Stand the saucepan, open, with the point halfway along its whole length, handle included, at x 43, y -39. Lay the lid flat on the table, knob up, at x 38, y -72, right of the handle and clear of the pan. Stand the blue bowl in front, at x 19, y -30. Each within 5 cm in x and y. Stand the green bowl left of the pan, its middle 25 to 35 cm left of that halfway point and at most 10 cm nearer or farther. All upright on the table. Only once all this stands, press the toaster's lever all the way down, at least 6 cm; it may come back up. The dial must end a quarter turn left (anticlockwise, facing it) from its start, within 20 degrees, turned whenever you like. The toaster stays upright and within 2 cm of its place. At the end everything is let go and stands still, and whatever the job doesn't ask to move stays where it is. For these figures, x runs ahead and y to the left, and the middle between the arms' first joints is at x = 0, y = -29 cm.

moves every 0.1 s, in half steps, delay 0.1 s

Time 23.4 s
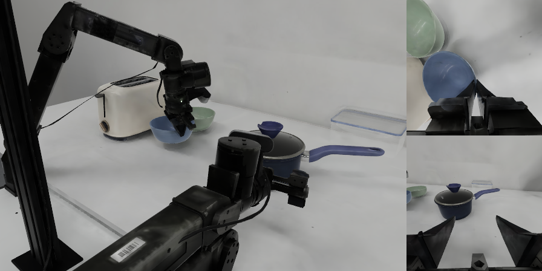C523 R533581399556518581583495444088 L481595478506594533543527414004

L501490502
L501490502
L501490502
L501492502
hold
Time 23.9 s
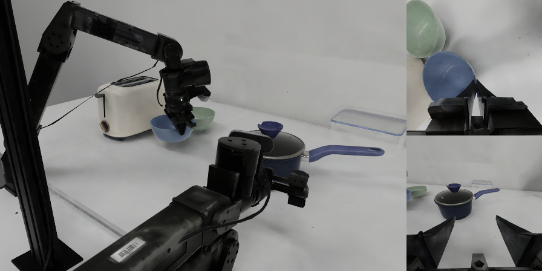C523 R533581399556518581583495444088 L482594478507594534543528414004

hold
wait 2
L496494473
L492488447
L490494425498502501498
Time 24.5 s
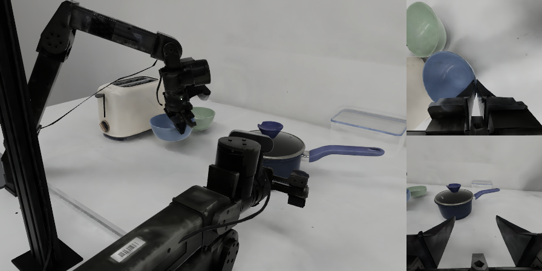C523 R533581399556518581583495444088 L482592474508594534543528414004

L487502425
L484506427498500501498
L484504427
L486504426500502500497
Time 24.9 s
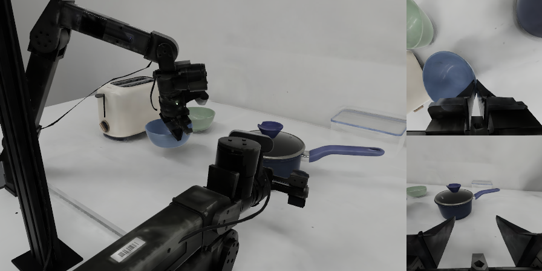C523 R533581399556518581583495444088 L480591459509594533541527413004

L486506426
L485508429501504502497
L485508429
L485506429
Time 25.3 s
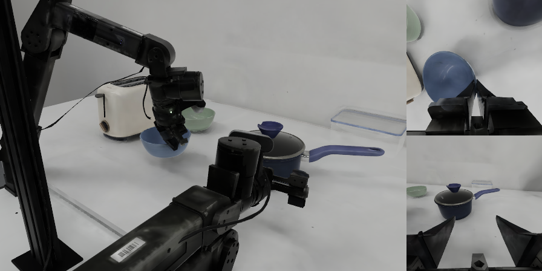C523 R533581399556518581583495444088 L479592444511594533539527412004

L485508429500500503498
L487508431
L488508435
L490508456
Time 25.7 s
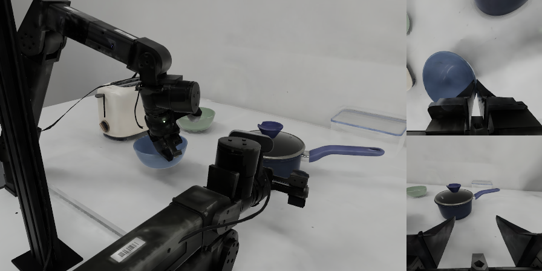C523 R533581399556518581583495444088 L477592430511594533538526411004

L490512466
L491516471503500503497
L492516468
L494514474
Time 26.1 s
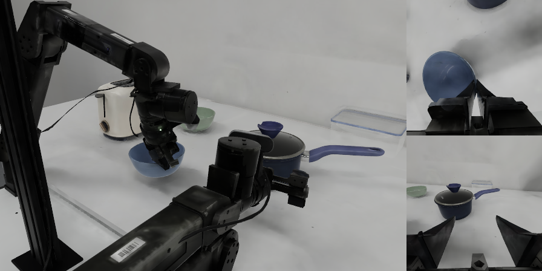C523 R533581399556518581583495444088 L476594423511594533537527411004

L495510488
L495514497
L496518498
L496522498
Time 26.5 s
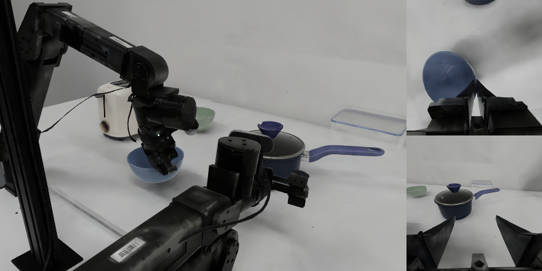C523 R533581399556518581583495444088 L475595421511594533538527411004

L496524498
L496522498
L497522497
L497516500
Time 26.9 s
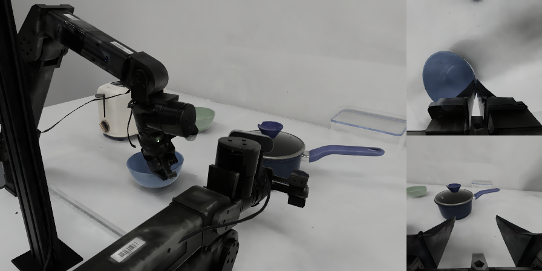C523 R533581399556518581583495444088 L475598420511594533538527411004

L496510501
L495508504
L495508504
L495508504
L495508504
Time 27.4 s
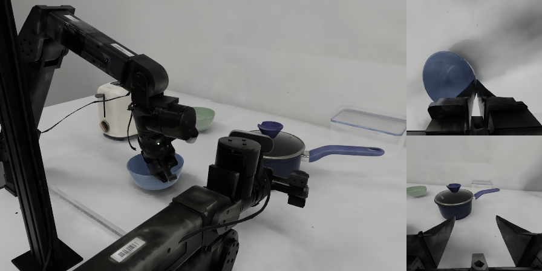C523 R533581399556518581583495444088 L475599420511594533538527411004

L497506503
hold
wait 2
L500500500500500500540
L500498500500500500540
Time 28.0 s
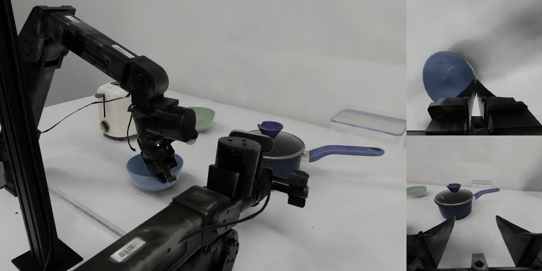C523 R533581399556518581583495444088 L475599420510593534538528412013

L498486494498500501539
L494472489498500501519
L485448489500500500506
L477432491503500500500
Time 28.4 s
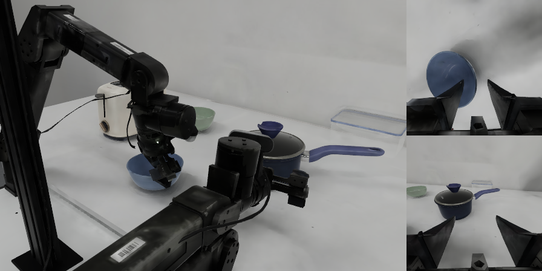C523 R533581399556518581583495444088 L474595419510593535537529412052

L471434506507498496500
L465450521509498495500
L459470542512498495500
L455482553515498496500
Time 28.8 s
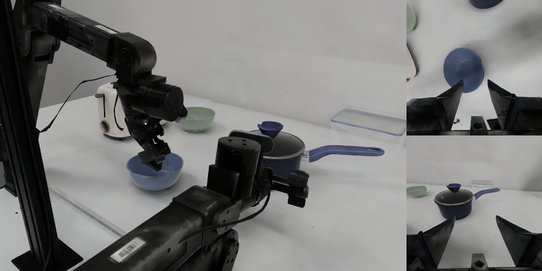C523 R533581399556518581583495444088 L468586423512591540538533414052

L456490560515498493500
L459490560515498490500
L462490560515498490500
L462490560516498492500
